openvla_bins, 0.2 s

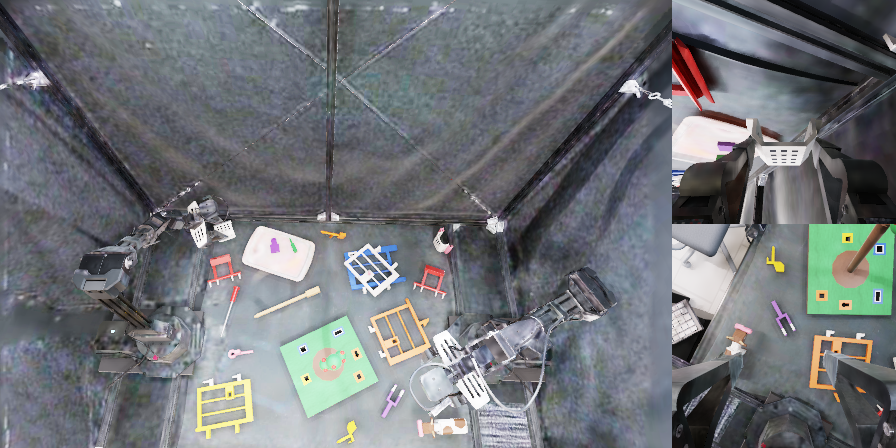R 215 342 858, -37 57 74, -45 -80 39, 65. L -376 18 1303, 57 13 81, -37 -84 40, 51. Camera 1249, 3 -44 -90

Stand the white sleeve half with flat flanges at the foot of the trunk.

128 128 128 128 128 128 252 155 125 109 132 136 151 43
